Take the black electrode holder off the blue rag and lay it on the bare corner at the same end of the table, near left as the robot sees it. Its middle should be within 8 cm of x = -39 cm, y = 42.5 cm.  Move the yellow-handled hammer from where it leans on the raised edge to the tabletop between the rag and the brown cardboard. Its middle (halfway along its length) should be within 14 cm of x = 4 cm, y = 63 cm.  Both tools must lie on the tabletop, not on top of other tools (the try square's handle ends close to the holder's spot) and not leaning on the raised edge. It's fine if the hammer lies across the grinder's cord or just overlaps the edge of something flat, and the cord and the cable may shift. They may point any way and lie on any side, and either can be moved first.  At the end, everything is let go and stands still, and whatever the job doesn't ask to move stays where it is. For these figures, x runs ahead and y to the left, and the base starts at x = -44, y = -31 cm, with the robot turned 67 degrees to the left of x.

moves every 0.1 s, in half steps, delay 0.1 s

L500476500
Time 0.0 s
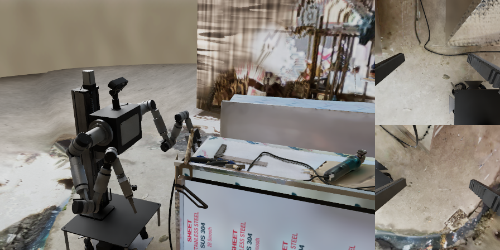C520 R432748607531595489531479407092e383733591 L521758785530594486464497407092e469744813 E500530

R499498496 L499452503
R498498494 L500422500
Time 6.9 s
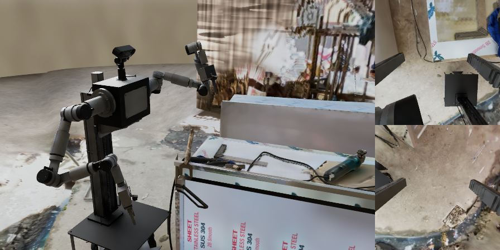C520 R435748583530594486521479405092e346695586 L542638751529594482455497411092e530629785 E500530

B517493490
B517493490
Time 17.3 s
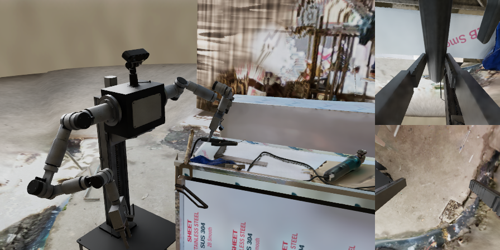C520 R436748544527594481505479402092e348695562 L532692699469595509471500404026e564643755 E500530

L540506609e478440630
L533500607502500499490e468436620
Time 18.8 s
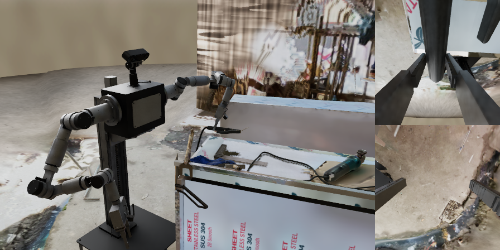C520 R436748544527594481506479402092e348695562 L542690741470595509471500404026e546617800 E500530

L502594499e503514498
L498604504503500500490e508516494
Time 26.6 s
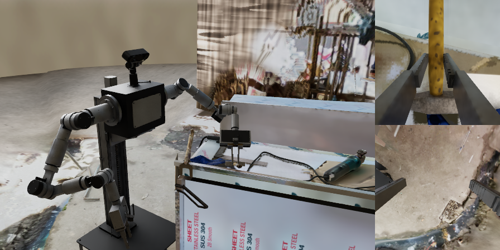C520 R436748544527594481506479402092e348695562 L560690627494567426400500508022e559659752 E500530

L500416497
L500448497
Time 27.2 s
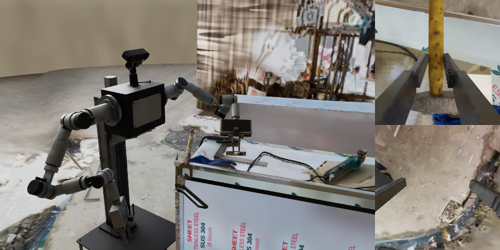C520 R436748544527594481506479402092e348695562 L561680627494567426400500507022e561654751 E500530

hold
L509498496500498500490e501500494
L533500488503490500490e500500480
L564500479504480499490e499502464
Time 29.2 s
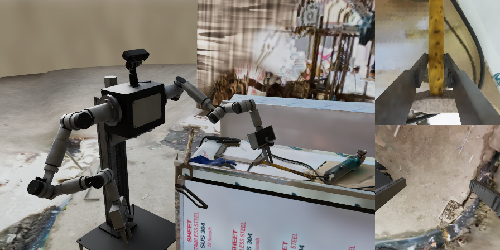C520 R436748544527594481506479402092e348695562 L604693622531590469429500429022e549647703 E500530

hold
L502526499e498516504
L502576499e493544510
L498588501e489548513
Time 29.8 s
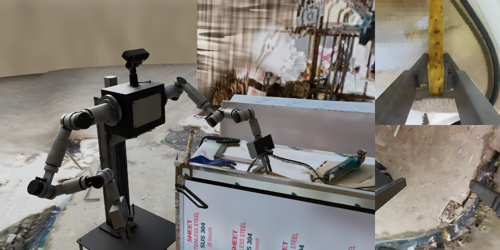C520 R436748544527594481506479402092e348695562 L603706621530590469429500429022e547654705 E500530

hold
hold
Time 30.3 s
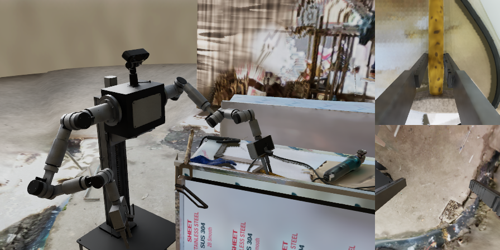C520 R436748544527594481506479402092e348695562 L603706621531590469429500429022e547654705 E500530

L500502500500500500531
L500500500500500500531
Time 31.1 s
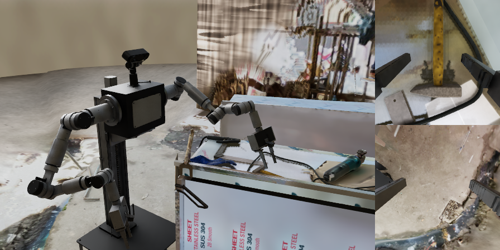C520 R436748544527594481506479402092e348695562 L604689622533589469429501429088e549645703 E500530

L500444500e495470484
L500484500e494500492
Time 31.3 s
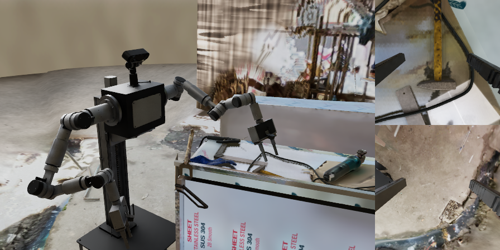C520 R436748544527594481506479402092e348695562 L604682621532589468429501430092e549642702 E500530

hold
hold
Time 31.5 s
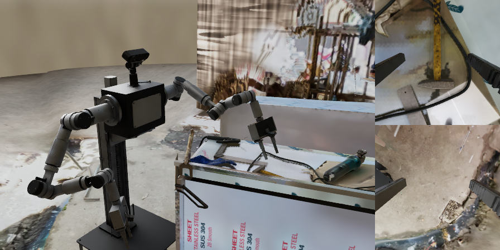C520 R436748544527594481506479402092e348695562 L604681621532589468429501430092e548641701 E500530

hold
hold
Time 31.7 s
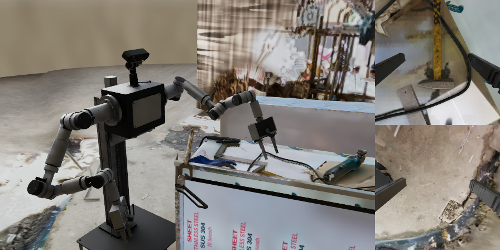C520 R436748544527594481506479402092e348695562 L604681621532589468429501430092e548641701 E500530

hold
hold
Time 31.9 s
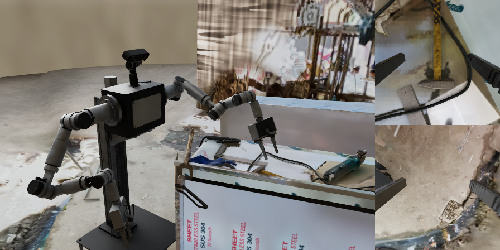C520 R436748544527594481506479402092e348695562 L604681621532589468429501430092e548641701 E500530

hold
hold
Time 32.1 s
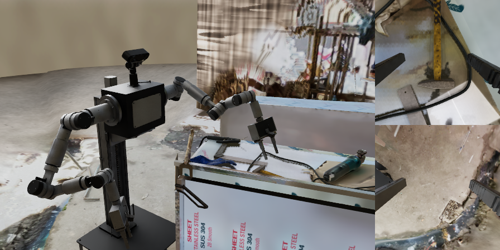C520 R436748544527594481506479402092e348695562 L604681621532589468429501430092e548641701 E500530

hold
hold
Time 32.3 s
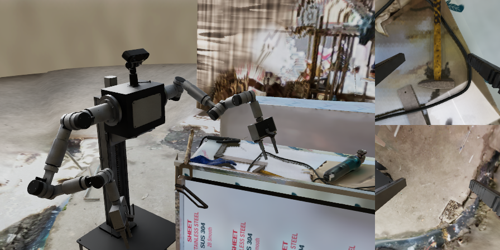C520 R436748544527594481506479402092e348695562 L604681621532589468429501430092e548641701 E500530

hold
hold
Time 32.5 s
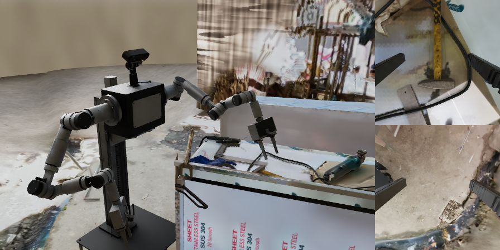C520 R436748544527594481506479402092e348695562 L604681621532589468429501430092e548641701 E500530

hold
hold
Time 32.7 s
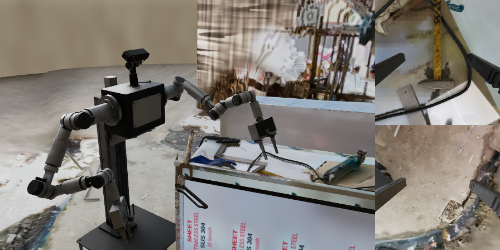C520 R436748544527594481506479402092e348695562 L604681621532589468429501430092e548641701 E500530

done
